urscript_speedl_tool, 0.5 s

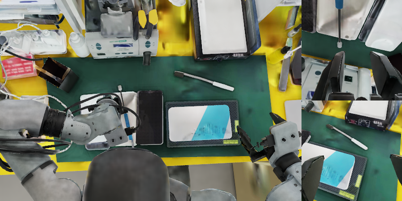R 273 671 30, -30 59 75, 94 4 35, 82. L -86 771 86, -6 95 30, -95 4 -31, 32. Camera 854, 3 99 12, 100 -3 0

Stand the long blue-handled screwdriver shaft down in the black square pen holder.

speedl(in_tool([0.000, 0.000, 0.000, 0.00, 0.00, 0.00]), a=5) # right
rq_move(0) # right
speedl(in_tool([0.094, -0.044, -0.007, 0.01, 0.32, 0.14]), a=5) # left
rq_move(152) # left
